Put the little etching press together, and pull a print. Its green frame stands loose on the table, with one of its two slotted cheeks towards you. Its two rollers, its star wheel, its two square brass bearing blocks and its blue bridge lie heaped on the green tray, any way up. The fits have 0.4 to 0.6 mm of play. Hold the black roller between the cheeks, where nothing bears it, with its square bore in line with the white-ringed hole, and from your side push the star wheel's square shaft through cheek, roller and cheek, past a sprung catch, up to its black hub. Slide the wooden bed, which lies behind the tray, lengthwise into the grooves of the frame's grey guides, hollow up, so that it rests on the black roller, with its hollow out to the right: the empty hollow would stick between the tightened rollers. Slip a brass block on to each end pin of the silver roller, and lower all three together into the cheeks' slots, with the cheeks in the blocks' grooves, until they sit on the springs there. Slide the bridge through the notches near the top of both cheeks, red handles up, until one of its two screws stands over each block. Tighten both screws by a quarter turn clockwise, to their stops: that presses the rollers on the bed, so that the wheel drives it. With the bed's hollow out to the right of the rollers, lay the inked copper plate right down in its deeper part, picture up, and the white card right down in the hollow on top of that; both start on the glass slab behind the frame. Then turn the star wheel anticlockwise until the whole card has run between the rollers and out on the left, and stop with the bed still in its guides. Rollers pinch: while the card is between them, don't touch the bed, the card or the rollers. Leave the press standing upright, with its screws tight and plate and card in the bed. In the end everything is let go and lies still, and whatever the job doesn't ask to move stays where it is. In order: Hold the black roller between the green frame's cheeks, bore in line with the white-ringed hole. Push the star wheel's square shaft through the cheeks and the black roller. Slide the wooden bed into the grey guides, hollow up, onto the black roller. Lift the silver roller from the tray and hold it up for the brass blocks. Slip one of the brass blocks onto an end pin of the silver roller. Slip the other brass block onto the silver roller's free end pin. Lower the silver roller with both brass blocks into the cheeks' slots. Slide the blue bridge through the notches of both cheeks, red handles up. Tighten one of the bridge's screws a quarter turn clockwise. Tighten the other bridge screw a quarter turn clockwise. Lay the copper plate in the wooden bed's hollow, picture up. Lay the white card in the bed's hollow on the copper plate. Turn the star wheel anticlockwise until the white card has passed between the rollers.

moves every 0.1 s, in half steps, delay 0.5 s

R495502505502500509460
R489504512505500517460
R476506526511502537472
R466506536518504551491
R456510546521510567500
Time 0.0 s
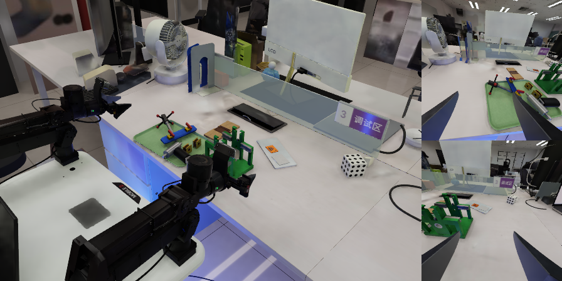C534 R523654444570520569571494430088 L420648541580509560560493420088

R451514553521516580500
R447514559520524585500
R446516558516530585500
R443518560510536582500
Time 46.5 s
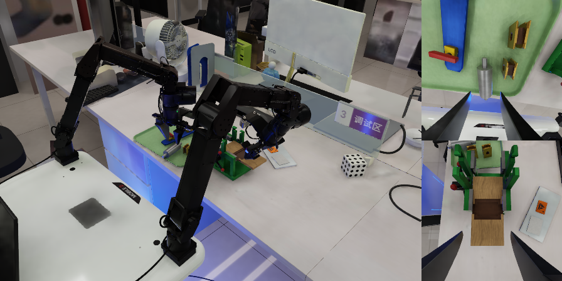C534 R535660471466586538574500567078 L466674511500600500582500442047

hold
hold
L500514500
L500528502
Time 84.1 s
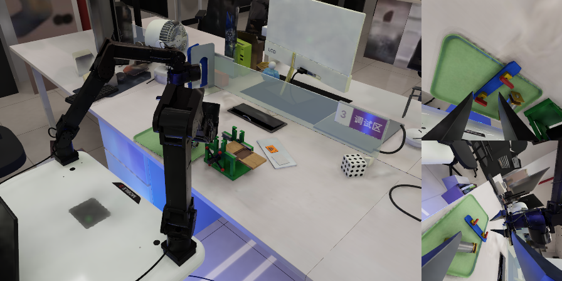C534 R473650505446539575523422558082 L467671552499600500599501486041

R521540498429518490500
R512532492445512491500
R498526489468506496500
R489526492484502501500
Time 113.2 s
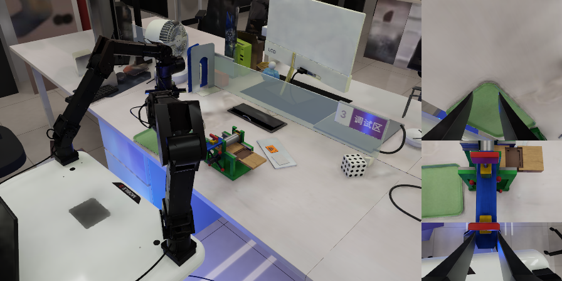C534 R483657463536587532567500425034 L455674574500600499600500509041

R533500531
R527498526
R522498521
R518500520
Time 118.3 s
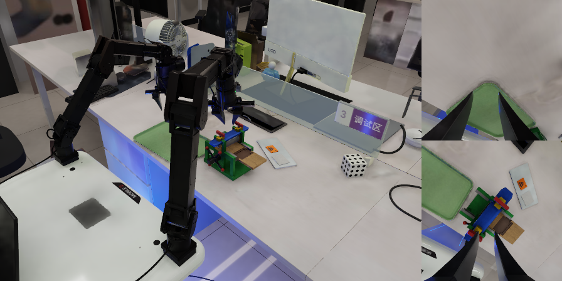C534 R517641490505597525600496495024 L455674574500600499600500509041

R512508521522440511500
R503504515516456509500
R498502512513470507500
R491498504509484508500
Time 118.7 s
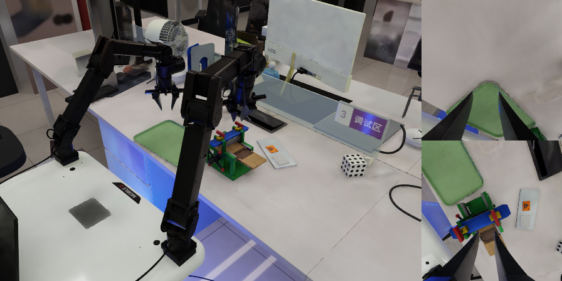C534 R524642495487595527592501540024 L455674574500600499600500509041

R489494502505492507500
R489494502503498507500
R489496502503498507500
R488496500503498507500
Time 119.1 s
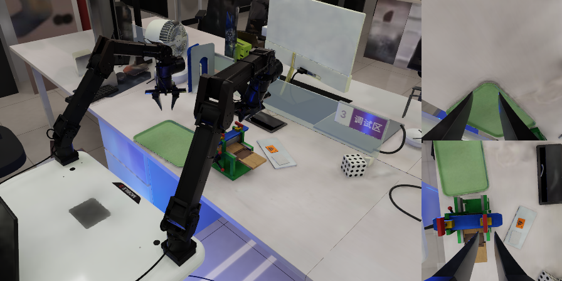C534 R528644498476592530577499564024 L455674574500600499600500509041

R488496500503498507500
R492498500
R496496499
R498498500
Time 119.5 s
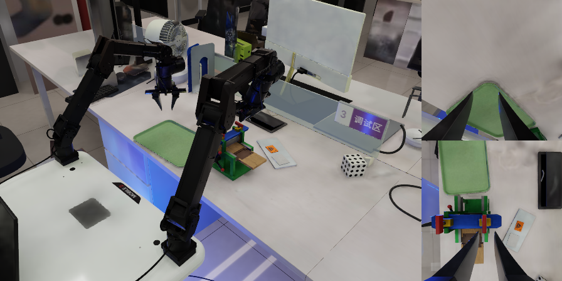C534 R528644498475592531575498566024 L455674574500600499600500509041

hold
hold
hold
R493510505500502500500
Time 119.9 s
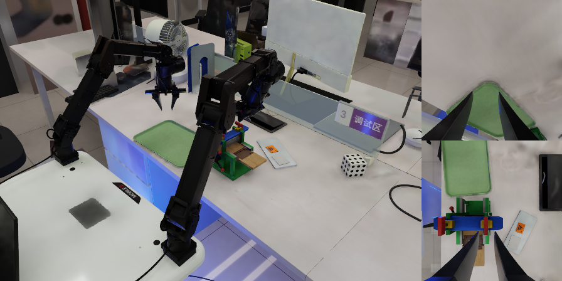C534 R527644499472591532575500566024 L455674574500600499600500509041

R488522508500504500500
R487530514
R490530518
R497520514
R500510508
R503502505
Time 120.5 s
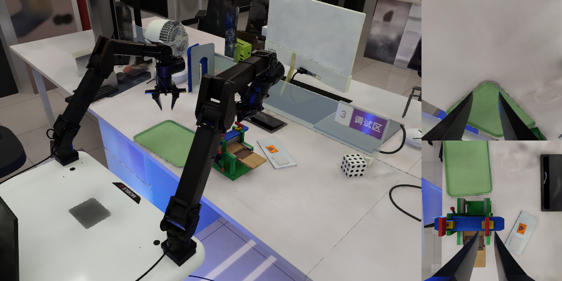C534 R526646498471591531575501566024 L455674574500600499600500509041

R504500503
hold
hold
R504500503500504498476
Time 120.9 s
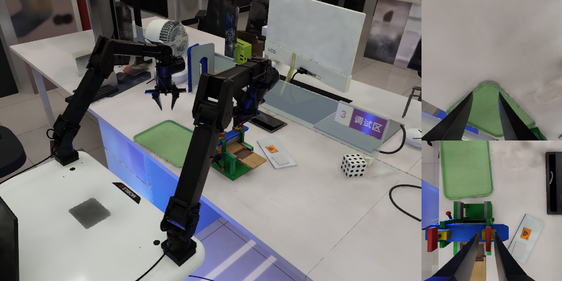C534 R524651500471590532575501566024 L455674574500600499600500509041

R502500500500502498476
R502500500500502498489
R502500500498500498493
R500500500498500500493
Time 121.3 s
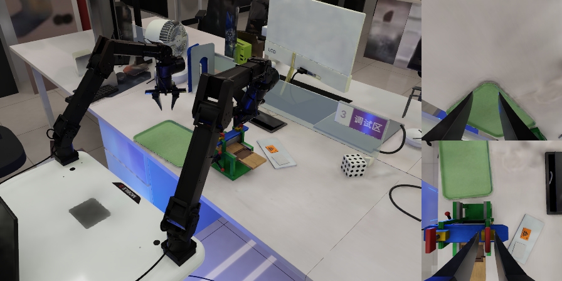C534 R524651501471590532575501566024 L455674574500600499600500509041

R500500498500500500493
R500500498500502500493
R500500500500504500493
R502500500500524502493
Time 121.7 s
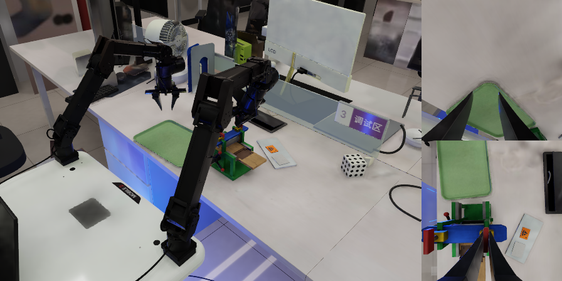C534 R524650501473591532576500565008 L455674574500600499600500509041

R502500500500542502493
R504500501500564502493
R504500501500580502493
R505500503500588502493
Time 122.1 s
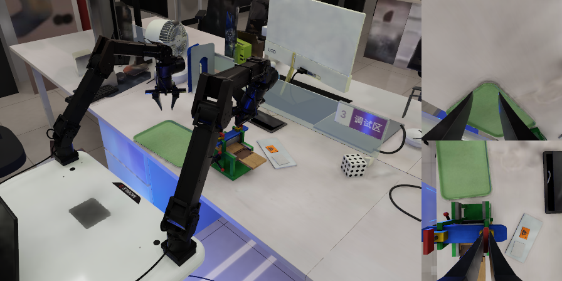C534 R524651501473591533578500563008 L455674574500600499600500509041

R507500504500588502493
R507500504502580502493
R508500502504574503493
R508500502502554502493
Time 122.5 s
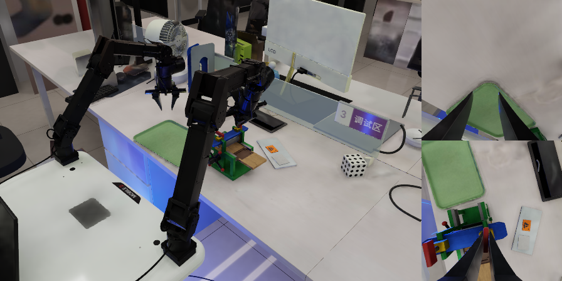C534 R524651501485591540593500536008 L455674574500600499600500509041

R507500504502538502493
R505500503502520500493
R505500503502510500493
R505500503
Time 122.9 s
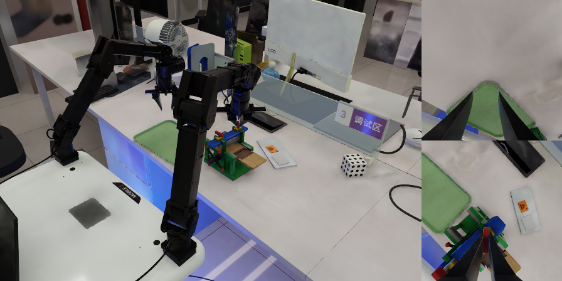C534 R524650501505591542599499488008 L455674574500600499600500509041

R504500503
R504500503
R505500503
R504500503
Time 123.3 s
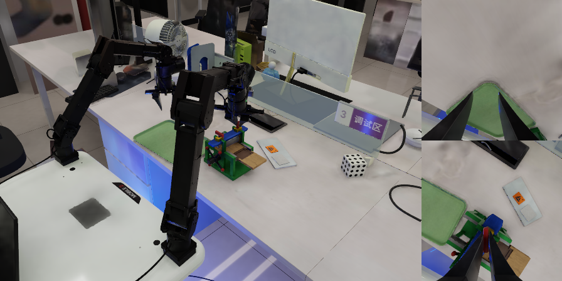C534 R525651501510591540596501474008 L455674574500600499600500509041

R504500503
R504500503
hold
hold
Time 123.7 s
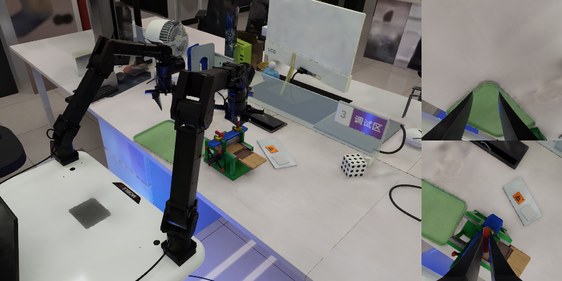C534 R525651501510591540596501473008 L455674574500600499600500509041

hold
hold
R500500500500512500493
R500500500500524500493
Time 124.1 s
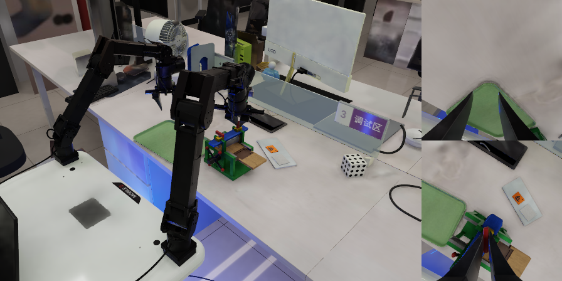C534 R525650501511591541596501472008 L455674574500600499600500509041

R500500500500548500493
R500500500500566502493
R500500498502574502493
R500500498501572504493
R500500498502554502493
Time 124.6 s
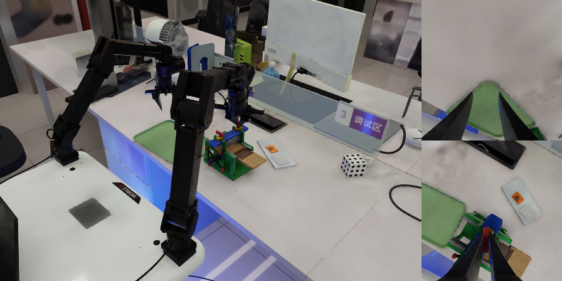C534 R525650501513591540594501466008 L455674574500600499600500509041

R498502498502538502493
R498500500500520502493
R498500500500512502493
R498500500502510502493
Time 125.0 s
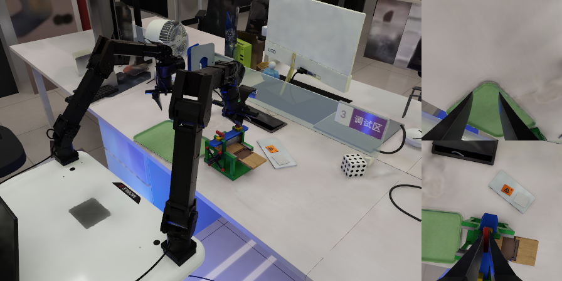C534 R525650501529591531573500431008 L455674574500600499600500509041

R498500500502508500493
R498500500502508500493
R498500500502508500517
R498500500502506500516
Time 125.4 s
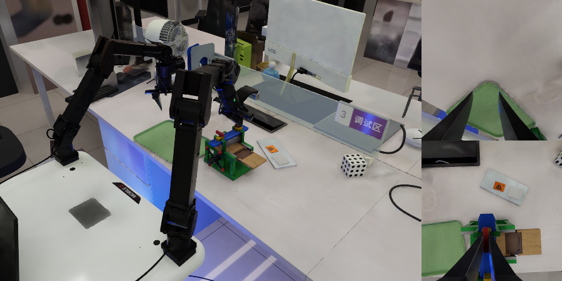C534 R526650501532591526563500422008 L455674574500600499600500509041

R498500500500500500512
R503502496
R503502496
hold
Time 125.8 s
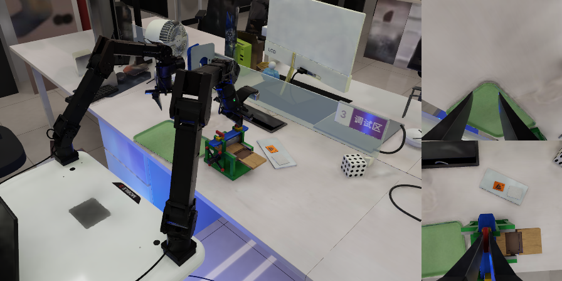C534 R526650501533591526560501420011 L455674574500600499600500509041

hold
R500498498
R498496498
R491478492498496500500
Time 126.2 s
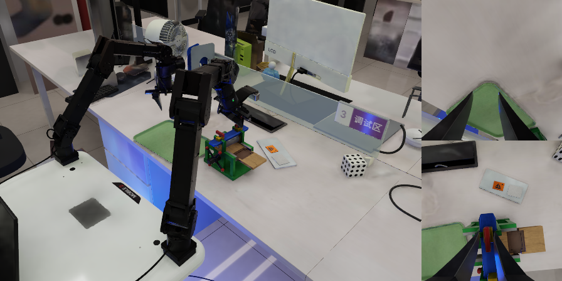C534 R525651501533591526559502419023 L455674574500600499600500509041

R484458487498494502500
R479454482491474502500
R478462479485456505500
R474476475480438508500
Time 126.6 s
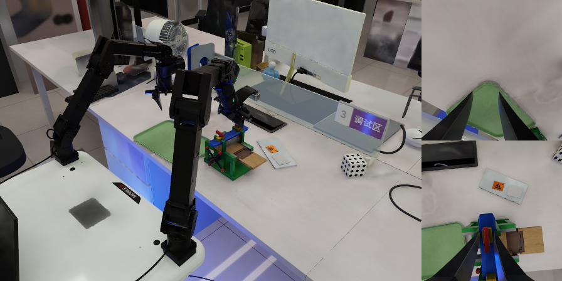C534 R525651501533591526560501420023 L455674574500600499600500509041

R473482474480428508500
R471486474484422509500
R470484476488418510500
R471488474494418509500
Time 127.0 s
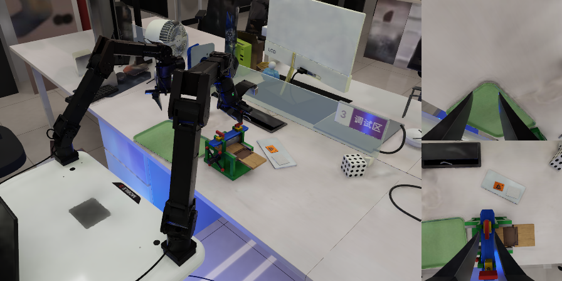C534 R523644499529592526570498428023 L455674574500600499600500509041

R469492473496418509500
R468498475502418509500
R466504475506416509500
R468506477513418509500
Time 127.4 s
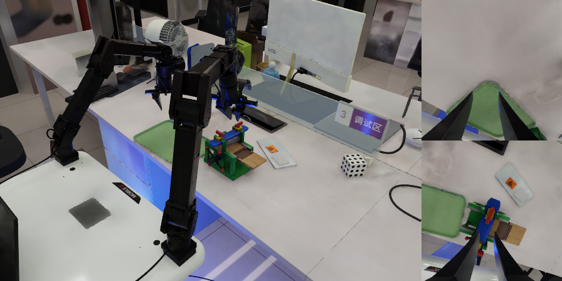C534 R519641494512596525594497466023 L455674574500600499600500509041

R466510477515418509500
R469512482517428507500
R471512484519436508500
R478508489517456507500
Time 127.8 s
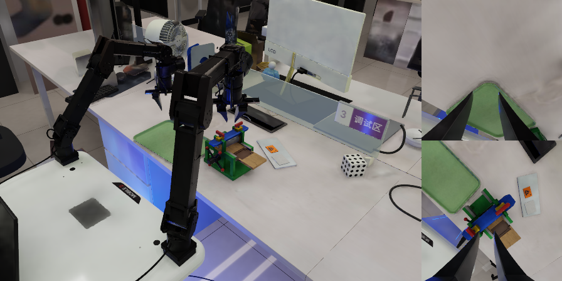C534 R516640489495596527599501515023 L455674574500600499600500509041

R482502496513470507500
R487498502509484504500
R489496502505492505500
R489496502503496505500
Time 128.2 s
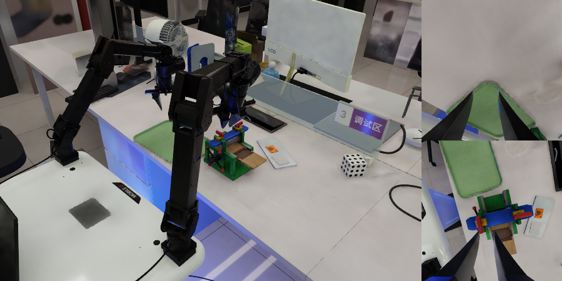C534 R512643484479593529583502555023 L455674574500600499600500509041

R489494502503498507500
R489496502503500507500
R489496502503500507500
R492496500
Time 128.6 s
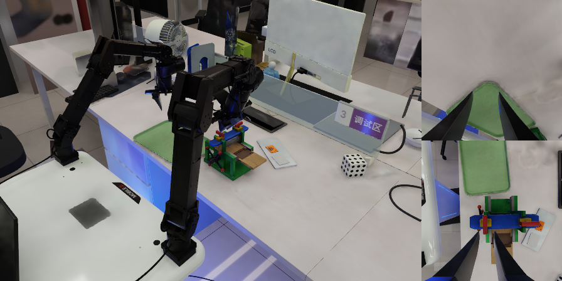C534 R511644483475592531576499565023 L455674574500600499600500509041

R496498499
hold
hold
hold
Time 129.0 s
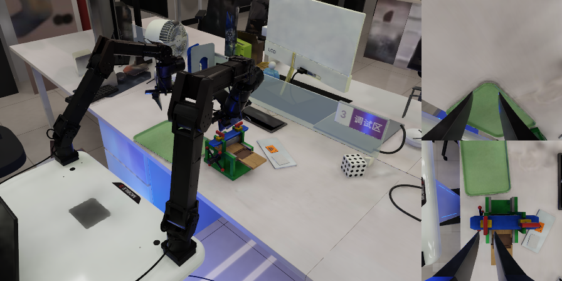C534 R511644484473591531575499566023 L455674574500600499600500509041

hold
hold
hold
R495512505
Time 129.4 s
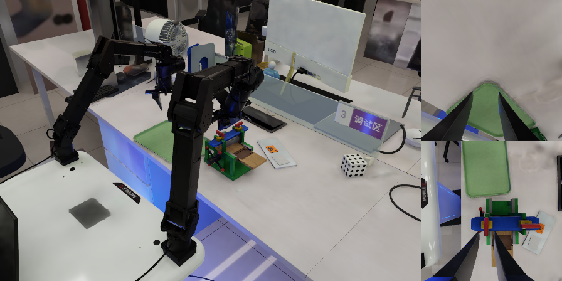C534 R510644484472591532575500566023 L455674574500600499600500509041

R490524508500504500500
R489530514
R492530519
R497520516
R500512510
R505506505
R505504503
R505504503
